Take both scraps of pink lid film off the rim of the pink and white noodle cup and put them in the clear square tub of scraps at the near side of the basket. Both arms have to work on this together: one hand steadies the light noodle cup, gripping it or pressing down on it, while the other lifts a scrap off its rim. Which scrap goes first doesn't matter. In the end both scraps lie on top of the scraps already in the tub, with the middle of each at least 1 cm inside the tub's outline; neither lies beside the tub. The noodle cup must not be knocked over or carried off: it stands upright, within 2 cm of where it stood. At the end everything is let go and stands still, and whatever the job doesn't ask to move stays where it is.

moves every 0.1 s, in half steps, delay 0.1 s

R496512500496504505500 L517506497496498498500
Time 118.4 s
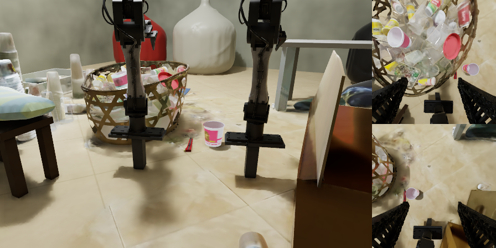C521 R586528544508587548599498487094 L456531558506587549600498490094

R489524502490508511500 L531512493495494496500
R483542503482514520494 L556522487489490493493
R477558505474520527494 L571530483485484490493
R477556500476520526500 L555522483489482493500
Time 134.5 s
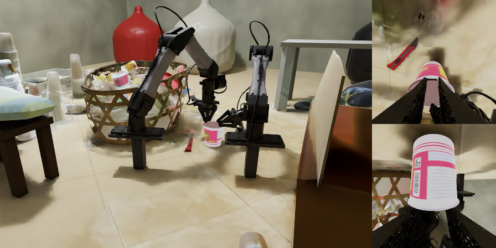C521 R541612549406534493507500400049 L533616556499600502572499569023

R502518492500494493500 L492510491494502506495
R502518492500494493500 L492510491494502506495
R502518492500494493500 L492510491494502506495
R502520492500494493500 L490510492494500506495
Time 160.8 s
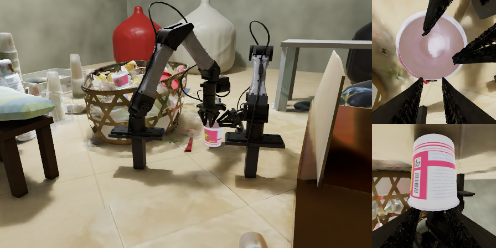C521 R541613549406534493507500400049 L528616536501600500573499432037

R502518492500494493500 L497508499
R502518492500494493500 L497508499
R502518492500494493500 L497508499
R502518492500494493500 L497508499
R502518492500494493500 L497508499
R502518492500494493500 L497508499
R502518492500494493500 L497506499
R502518492500494493500 L497508499498500501495
R502518492500494493500 L497508499498500501495
R502518492500494493500 L499508498498502501495
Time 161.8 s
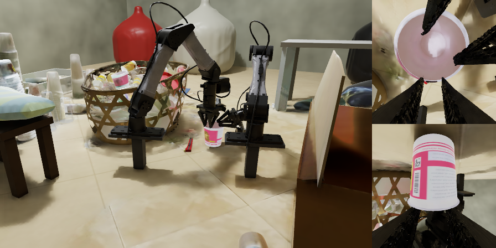C521 R541613549406534493507500400049 L529616536501600500573499432033

R502518492500494493500 L498508497498502501495
R502518492500494493500 L498508497498502501495
R502518492500494493500 L496508498498500501495
R502518492500494493500 L496508498498500501495
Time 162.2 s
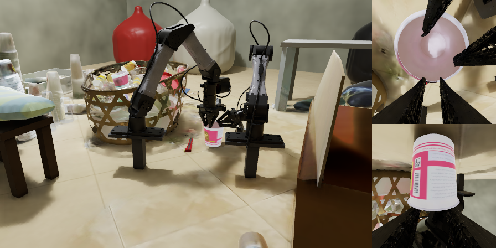C521 R541613549406534493507500400049 L529616536501600500573499432027

R502518492500494493500 L496508498498500501495
R502518492500494493500 L497508495498502501495
R502518492500494493500 L497508495498502501495
R502518492500494493500 L497508495498502501495
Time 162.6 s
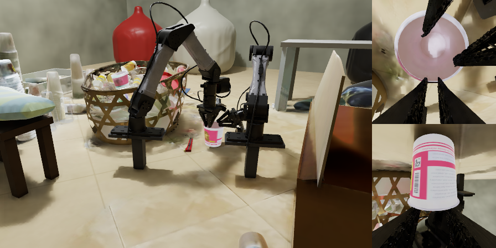C521 R541613549406534493507500400049 L529616537501600500573499432021

R502518492500494493500 L495508496498500501495
R502518492500494493500 L495508496498500501495
R502518492500494493500 L495500496500500500495
R502518492500494493500 L497492495500500500508
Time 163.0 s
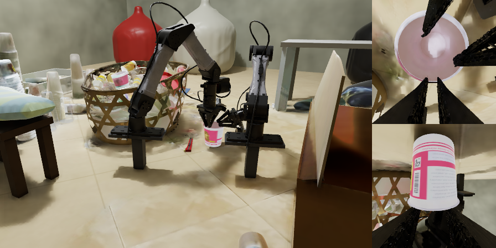C521 R541613549406534493507500400049 L529616537501600500573499432019

R502518492500494493500 L484476493
R502518492500494493500 L474460492502498499500
R502518492500494493500 L448446487500494500500
R502518492500494493500 L426432482500492500500
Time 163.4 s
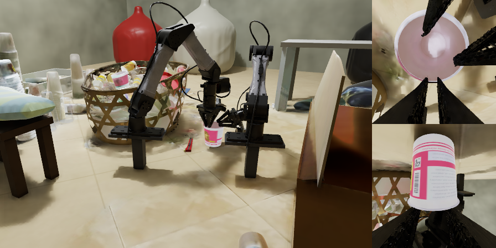C521 R541613549406534493507500400049 L528615536501600500573499432019

R502518492500494493500 L437434489501492497500
R502518492500494493500 L440424490502492496500
R502518492500494493500 L440422482
R502518492500494493500 L439426476501498497500
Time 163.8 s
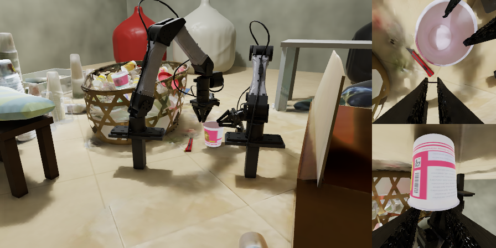C521 R541613549406534493507500400049 L520607535502600501576499435019

R502518492500494493500 L441414475
R502518492500494493500 L444408473502502496500
R502518492500494493500 L445400470502502496500
R502518492500494493500 L453424472
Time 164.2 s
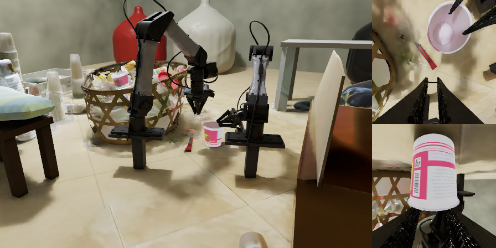C521 R541613549406534493507500400049 L515597535505600504577499436019

R502518492500494493500 L449424470499504498500
R502518492500494493500 L449422470499504498500
R502518492500494493500 L446404469502504496500
R502518492500494493500 L459416475503502493500
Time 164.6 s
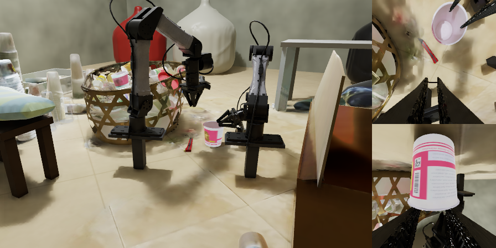C521 R541613549406534493507500400049 L510588532506600505576499435019

R502516492500494493500 L461410479503504493500
R502514492500494493500 L460408480503504493500
R501510495500494493500 L453396477504504491500
R501510495500494493500 L460412477504504491500
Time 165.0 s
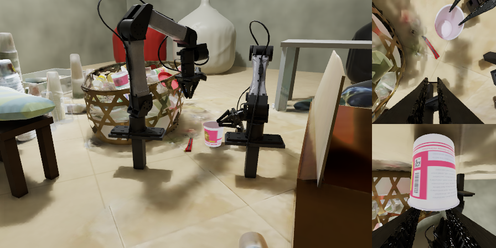C521 R541613549406534493507500400049 L505578531507600507576499435019

R501506495500494493500 L452416478504504491500
R501500497500494493500 L443420479504504491500
R500494500500494493500 L432410480505504490500
R502494499500494493500 L450422479505506490500
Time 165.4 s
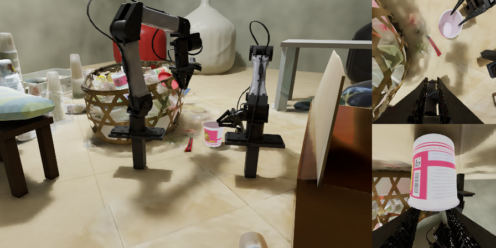C521 R541613549406534493507500400049 L499568531510599509576499435019

R500486500500494493500 L444430480505506492500
R500478500500494493500 L431442483500506496500
R500468500500494493500 L415440491
R502470499500494493500 L439446483502508496500
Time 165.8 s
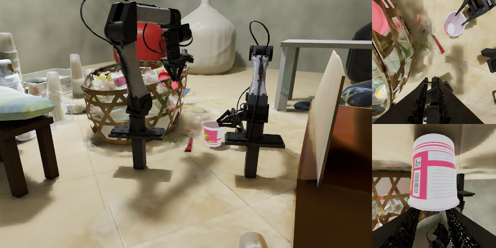C521 R541612549406534493507500400049 L490561533510599510577499437019

R506460499499496494500 L439454483503510498500
R512450497 L433464487502512499500
R514442496 L415466498503506501500
R513444499 L438468491503508498500
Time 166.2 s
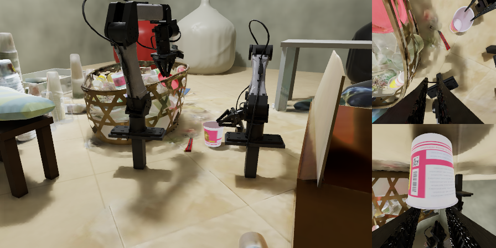C521 R541612548407536491509499400049 L479557535508599510578499438019

R524444493 L444474492503512498500
R534444486 L437480496503512498500
R545442485 L421482505504508500500
R535446488 L446482500504510500500
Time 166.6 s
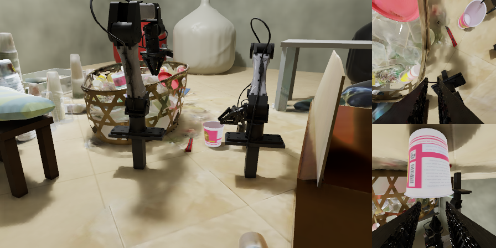C521 R543609546407536490509497400049 L467556538507599510579501439019

R534444486 L452486501503514501500
R536442483503496498500 L443488506503512501500
R543438483 L424490513501508502500
R538442489 L449486508503510501500
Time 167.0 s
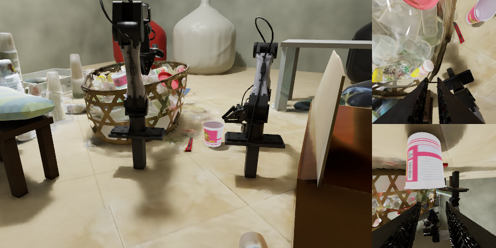C521 R548606544407536491509497400049 L456556540505599509579502439019

R530446491506496499500 L452486510505512501500
R524448493506496499500 L444486515507510503500
R526448493506496499500 L425486522508506505500
R524450497506498499500 L446486519508508505500
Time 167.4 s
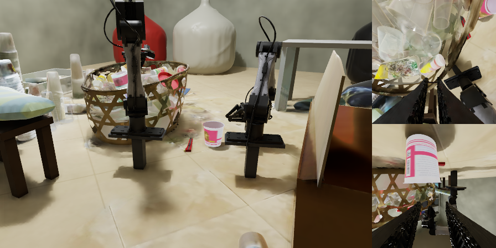C521 R551604542407536490509497400049 L446557543504600507579501438019

R519454500 L445486522509510506500
R514458503 L438486521509508506500
R512458504 L419486528510504508500
R512460504 L440488520509504506500
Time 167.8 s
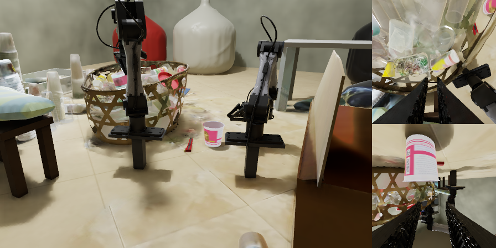C521 R552603541407536490509497400049 L436558547503600507578502438019

R512460504 L447498520507508508500
R512460504 L444510520507508508500
R512460504 L434516522505504509500
R512460504 L442536521503504505500
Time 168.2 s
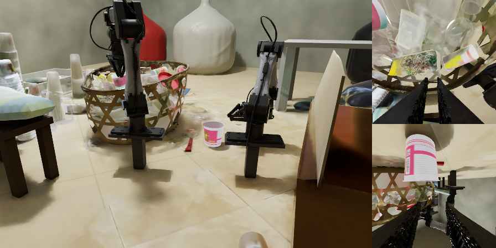C521 R553602541407536490510498401049 L425562550502600506578502438019

R510464505 L457546517499504503500
R505476501 L474538511
R501488497 L486544499497504499500
R499496494 L491542494
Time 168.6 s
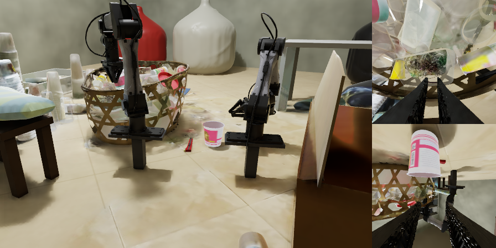C521 R554598542408537491510501400049 L419569553501600505578502437019

R498496497 L493540492497502499500
R499498498 L494536494497502499500
L494528494
L497524490497502499500
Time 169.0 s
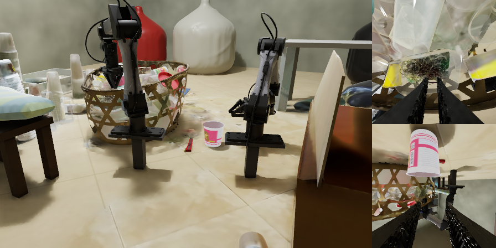C521 R554598542408537491510500401049 L418576554502600503577500436019

L498518489
L498518489
L499518487497500499500
L499518487
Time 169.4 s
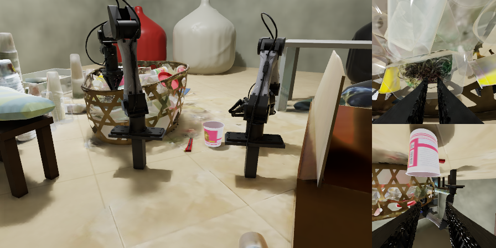C521 R554598542408537491510500400049 L418579554502600502577500436019

L499514487
L501508486
L502504485
L502500485
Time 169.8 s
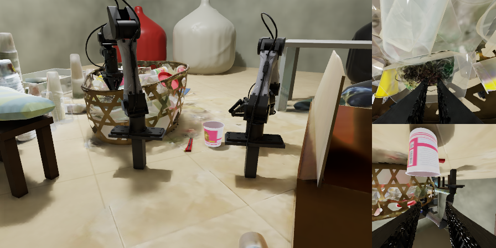C521 R554598542408537491510500401049 L417581555502600502577499436019

L504500484
L504500484
L504500484
L504500484
L504500484
L502496485
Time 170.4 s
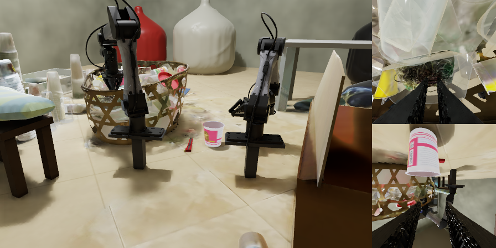C521 R554598542408537491510500401049 L418582554503600501577498436019

L501492490
L501490495
L501490495
L501490495
L502490496
L502490496
L502490496
L502490496
L502490496
L502490496
L502490496
L502490496
L502492496
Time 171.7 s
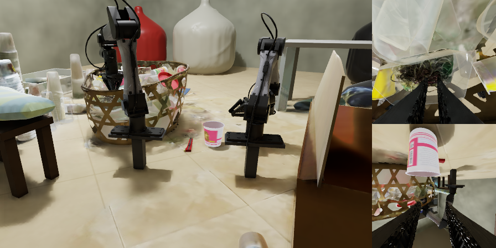C521 R554598542408537491510500401049 L417582553503600501577498436019

L502496496
L502500496
L503502493
L502500496
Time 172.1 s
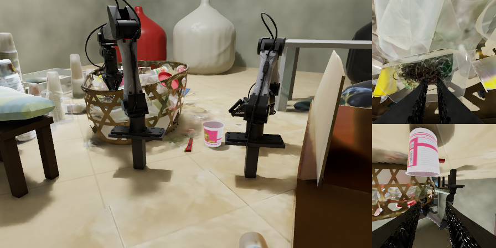C521 R554598542408537491510500401049 L417581553502600502577499436019

hold
hold
hold
hold
L500498500499500498514
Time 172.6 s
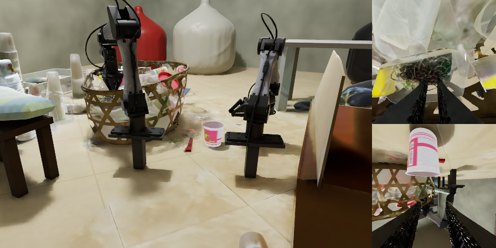C521 R554598542408537491510500401049 L418581553503600501577499436019

L498498501499500498508
L498494501500500500513
L498490504500500500507
L503454505504500502505
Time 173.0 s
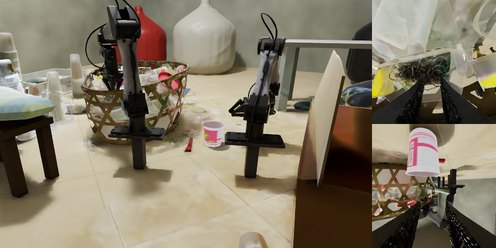C521 R554598542408537491510500401049 L418581552503600500577497436034

L507416508509500504500
L509382511513500506500
L513366511516500507500
L516408504509500504500
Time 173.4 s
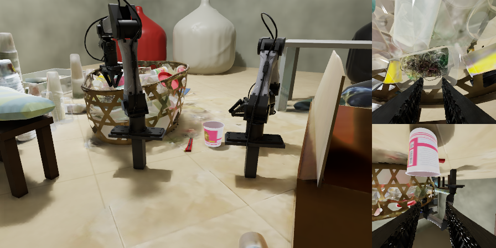C521 R554598542408537491510500401049 L418570553501600504577502436037

L517454497
L511490495
L507496503
L503496510
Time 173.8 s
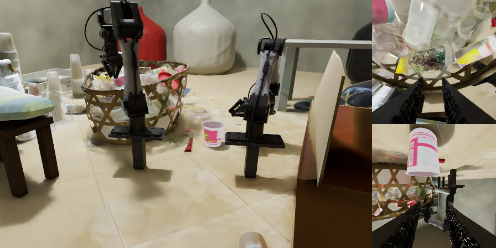C521 R554598542408537491510500401049 L419562551500600506576504435037

L502496511
L501496513
L501496513
L501496513
L501496513
L501496513
L501496513
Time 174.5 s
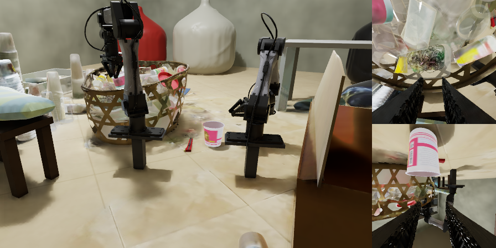C521 R554598542408537491510500401049 L420562551500600505576503435037

L500496512
L497496511
L498498508
L498500508
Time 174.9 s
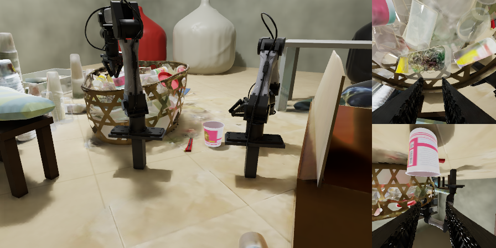C521 R554598542408537491510500401049 L420561552500600506577504436037

L500502507
L500502507
L497502507
L497502507
L497502507
L497502507
L497500507
L497502507
L499502505
L498504504
L498504504
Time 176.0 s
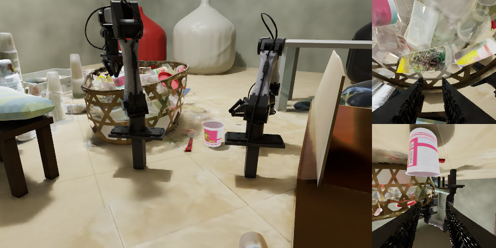C521 R554598542408537491510500401049 L420561552499600507577505436037

L499504505
L499504503
L499504503
L499504503
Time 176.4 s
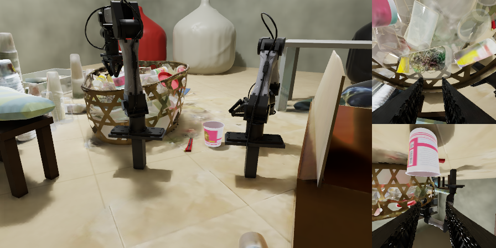C521 R554598542408537491510500401049 L420561552499600507577505436037

L499504503
L499504503
L499504503
L499504503
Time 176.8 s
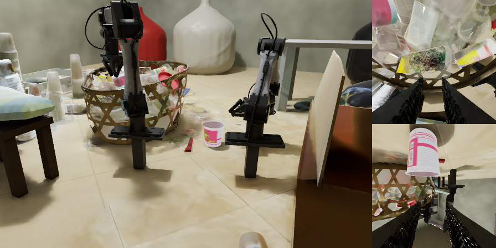C521 R554598542408537491510500401049 L420561552499600507577505436037

L499504503
L499504503
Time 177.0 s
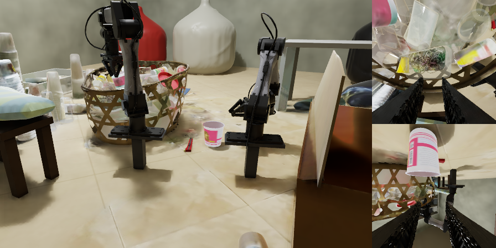C521 R554598542408537491510500401049 L420561552499600507577505436037

done
